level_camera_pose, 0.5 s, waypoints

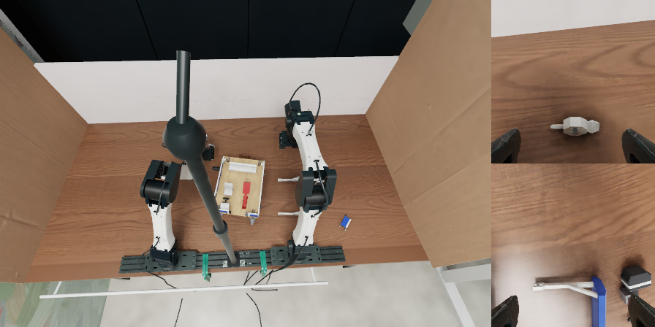R 213 806 575, 18 95 25, 98 -17 -9, 75. L -194 942 674, 17 44 88, 98 -1 -18, 70. Camera 1010, 0 86 52, 100 0 0
R553701394518595525598483491075 L451736419517544588598499482070

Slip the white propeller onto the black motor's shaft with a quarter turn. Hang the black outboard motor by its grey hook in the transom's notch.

R566712393516598507599483500075 L452737419515544588599500483070
